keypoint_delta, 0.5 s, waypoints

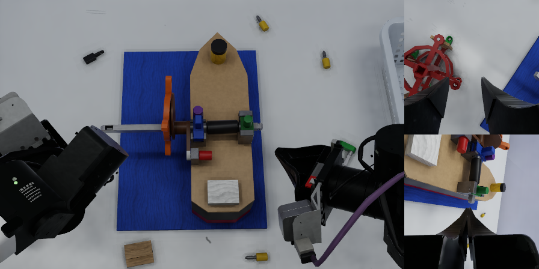R 123 710 249, -85 40 35, -17 -82 54, 0. L -228 733 242, -44 62 65, 81 -3 58, 41. Camera 860, 1 93 37, 100 -1 0

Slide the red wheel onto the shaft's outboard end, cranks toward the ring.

R500500500500500500500500500 L487499489460517469477511438
